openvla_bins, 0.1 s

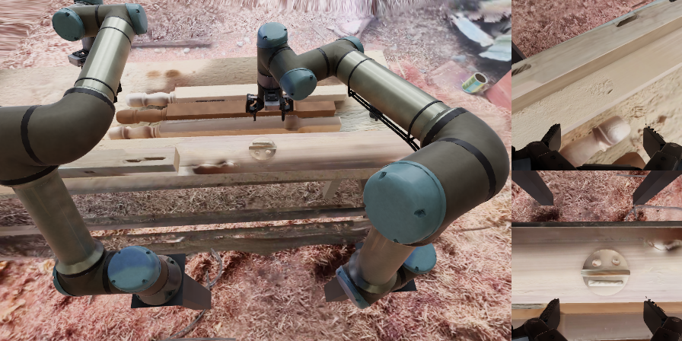R 43 -173 971, 0 49 87, -100 3 -2, 88. L -529 -253 1019, -18 76 62, -88 -41 24, 88. Camera 1017, -2 -48 -88

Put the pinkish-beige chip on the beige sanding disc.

done
